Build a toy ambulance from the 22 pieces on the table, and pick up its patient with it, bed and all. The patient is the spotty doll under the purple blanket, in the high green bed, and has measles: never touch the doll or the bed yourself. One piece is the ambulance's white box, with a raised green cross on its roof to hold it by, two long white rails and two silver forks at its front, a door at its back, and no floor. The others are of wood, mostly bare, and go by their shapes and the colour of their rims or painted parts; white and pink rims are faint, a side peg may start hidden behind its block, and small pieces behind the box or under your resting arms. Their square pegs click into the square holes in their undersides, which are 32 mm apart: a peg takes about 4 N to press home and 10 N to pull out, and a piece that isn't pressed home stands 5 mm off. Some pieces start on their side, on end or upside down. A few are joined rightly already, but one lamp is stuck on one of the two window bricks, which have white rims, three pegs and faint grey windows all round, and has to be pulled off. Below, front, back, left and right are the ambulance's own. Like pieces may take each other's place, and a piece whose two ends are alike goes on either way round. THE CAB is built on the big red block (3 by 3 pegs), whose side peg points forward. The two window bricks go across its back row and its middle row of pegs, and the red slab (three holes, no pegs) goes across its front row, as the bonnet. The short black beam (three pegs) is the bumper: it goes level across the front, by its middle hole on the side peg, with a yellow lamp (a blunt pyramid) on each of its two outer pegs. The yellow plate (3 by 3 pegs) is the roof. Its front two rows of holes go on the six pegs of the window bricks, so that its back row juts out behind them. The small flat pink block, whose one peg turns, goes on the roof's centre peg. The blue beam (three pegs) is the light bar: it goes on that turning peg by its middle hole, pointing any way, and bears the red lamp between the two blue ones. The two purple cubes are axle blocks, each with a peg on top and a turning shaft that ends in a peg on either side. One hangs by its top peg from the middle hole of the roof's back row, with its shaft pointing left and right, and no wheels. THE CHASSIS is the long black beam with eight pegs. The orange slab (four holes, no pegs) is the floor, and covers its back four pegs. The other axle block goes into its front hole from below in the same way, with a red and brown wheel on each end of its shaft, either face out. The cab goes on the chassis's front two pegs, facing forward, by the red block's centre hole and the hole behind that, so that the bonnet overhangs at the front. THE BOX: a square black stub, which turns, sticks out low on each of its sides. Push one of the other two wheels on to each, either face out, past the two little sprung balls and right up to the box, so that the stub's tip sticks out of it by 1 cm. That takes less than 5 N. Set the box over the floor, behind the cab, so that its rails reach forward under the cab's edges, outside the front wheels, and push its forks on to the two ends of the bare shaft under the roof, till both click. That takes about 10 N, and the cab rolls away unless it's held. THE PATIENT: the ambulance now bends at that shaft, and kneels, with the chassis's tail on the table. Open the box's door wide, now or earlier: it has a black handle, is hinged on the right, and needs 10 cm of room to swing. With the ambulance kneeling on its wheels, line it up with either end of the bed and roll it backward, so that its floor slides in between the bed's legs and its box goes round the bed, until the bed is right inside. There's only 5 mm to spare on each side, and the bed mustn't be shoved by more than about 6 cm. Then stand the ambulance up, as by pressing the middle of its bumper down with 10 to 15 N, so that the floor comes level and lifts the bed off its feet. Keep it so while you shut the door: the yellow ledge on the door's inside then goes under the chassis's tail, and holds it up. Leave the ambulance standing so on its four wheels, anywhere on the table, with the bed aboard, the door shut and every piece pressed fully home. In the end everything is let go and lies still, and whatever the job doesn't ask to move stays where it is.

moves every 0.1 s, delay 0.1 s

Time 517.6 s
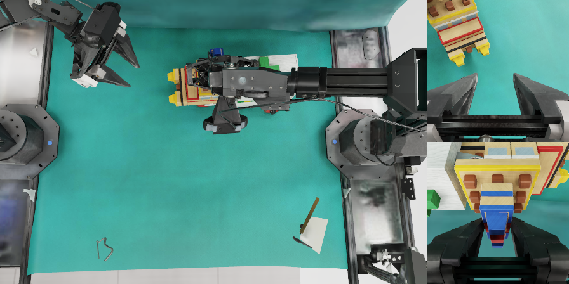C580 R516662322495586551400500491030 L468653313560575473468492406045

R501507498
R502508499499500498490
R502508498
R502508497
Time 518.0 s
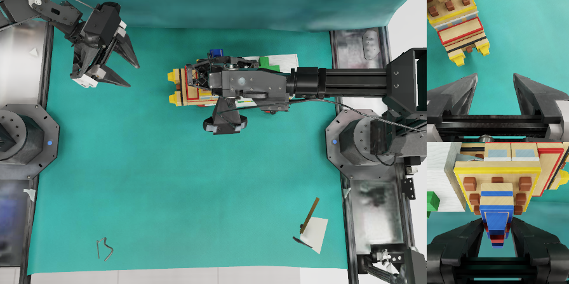C580 R516662322496586551400500491030 L468653313560575473468492406045

R502510497498500498490
R502510498498501498490
R502511497498501498490
R500500500500500500490
R500500500
R501502500
hold
R501502500499500500518
R501501500500500500518
R500501499500500500515
hold
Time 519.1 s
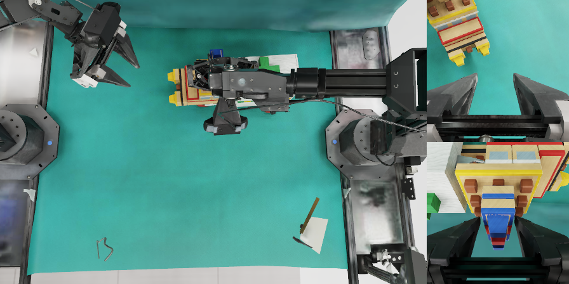C580 R516663322496586551400500491046 L468653313560575473468492406045

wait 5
R498489497500500502500
R494478495500500504500
R495471489500500504500
R496467485500499504500
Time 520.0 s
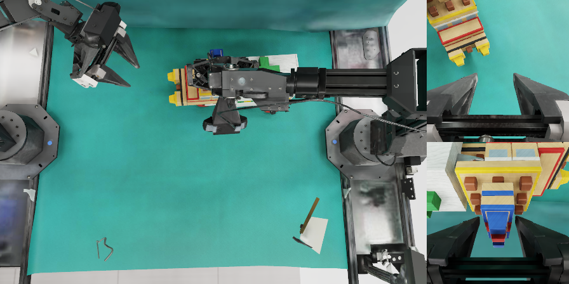C580 R516660322496586551400500492047 L468653313560575473468492406045

R498459478500499504500
R500453474500498503500
R501466480499498501500
R501483489
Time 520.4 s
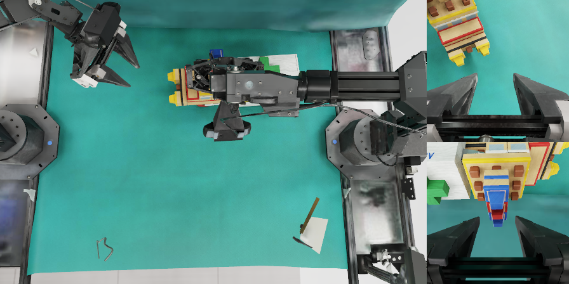C580 R517650315495586551400499492047 L468653313560575473468492406045

R501495497500500500500
R501499499500500499500
R501499499
hold
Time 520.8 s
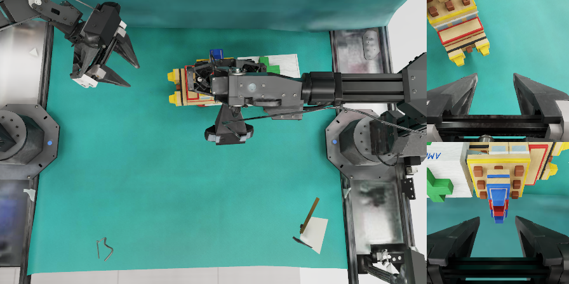C580 R517649315496586551400500492047 L468653313560575473468492406045

hold
hold
hold
hold
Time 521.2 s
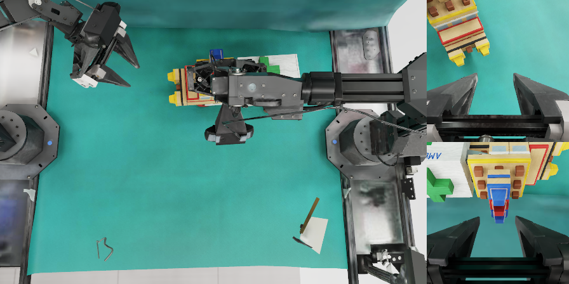C580 R517649315496586551400500492047 L468653313560575473468492406045

hold
hold
hold
hold
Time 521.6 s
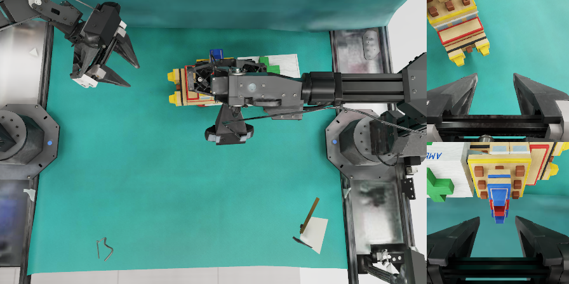C580 R517649315496586551400500492047 L468653313560575473468492406045

hold
hold
hold
hold
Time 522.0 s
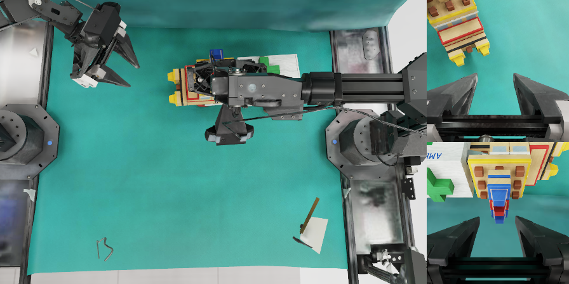C580 R517649314496586551400501492047 L468653313560575473468492406045

done
